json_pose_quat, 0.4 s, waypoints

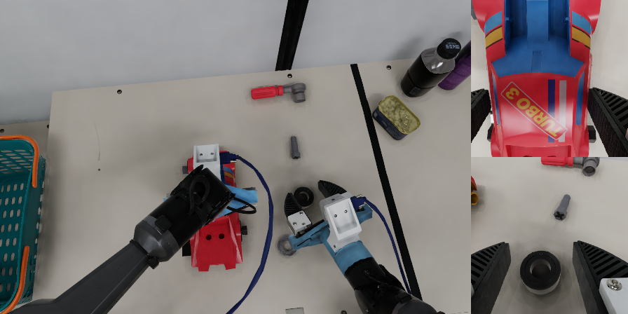R 308 -205 49, 84 23 -49, 26 -96 0, 61. L 310 -8 55, 16 1 -99, -3 -100 -2, 94. Camera 169 -44 723, 33 -3 -94, -11 -99 -1
{"right": {"position": [0.308, -0.205, 0.049], "rotation": [0.068, -0.856, -0.114, -0.499], "gripper": 0.061}, "left": {"position": [0.310, -0.008, 0.055], "rotation": [0.007, -0.997, 0.017, -0.081], "gripper": 0.094}}

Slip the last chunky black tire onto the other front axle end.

{"right": {"rotation": [0.068, -0.857, -0.114, -0.499], "gripper": 0.060}, "left": {"position": [0.315, 0.059, 0.127], "rotation": [-0.040, -0.961, 0.196, -0.193], "gripper": 0.053}}
